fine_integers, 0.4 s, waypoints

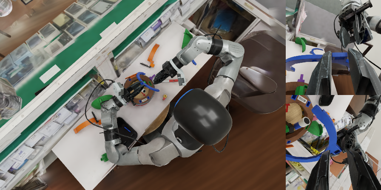R 217 -39 228, 12 85 -51, -42 51 75, 20. L 249 13 216, -11 -98 17, -90 17 40, 19. Camera 82 155 919, 18 -16 -97, -67 -74 0
21720,-3886,22753,-4564,24372,13458,2003,24931,1306,21580,11704,-8603,8655,1870

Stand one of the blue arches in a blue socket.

22397,-5962,22677,-1605,24715,14425,1966,24154,719,22995,12305,-10663,8117,0
